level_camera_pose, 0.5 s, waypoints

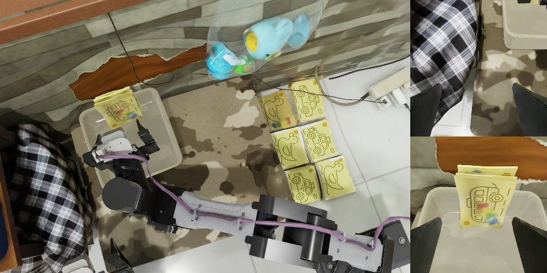R -189 839 195, -36 13 92, 93 -5 37, 87. L -231 827 -60, -36 35 87, 92 0 39, 87. Camera 948, 0 98 21, 100 0 0
R453710299464513592593495537087 L442707235464535587592500539087

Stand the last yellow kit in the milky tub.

R455702296465512593593498536087 L442707235464535587592501538087
